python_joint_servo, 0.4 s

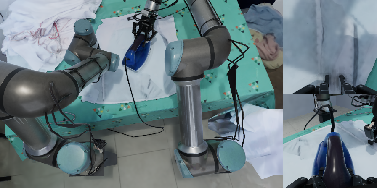R joints 99 -34 46 -56 -63 28, 589 43 88, -70 35 -62, 49 87 -6, 47. L joints 72 -72 119 -137 -90 -18, 516 278 17, 0 0 -100, -1 100 0, 21. Camera -12 46 1013, 32 -1 -95, -2 -100 0
right.servo_j([1.723, -0.594, 0.802, -0.980, -1.099, 0.492])
right.gripper.move(0.047)
left.servo_j([1.258, -1.257, 2.076, -2.393, -1.570, -0.315])
left.gripper.move(0.021)

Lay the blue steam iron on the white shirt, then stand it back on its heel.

right.servo_j([1.710, -0.540, 0.734, -0.901, -1.080, 0.448])
right.gripper.move(0.008)
left.gripper.move(0.022)
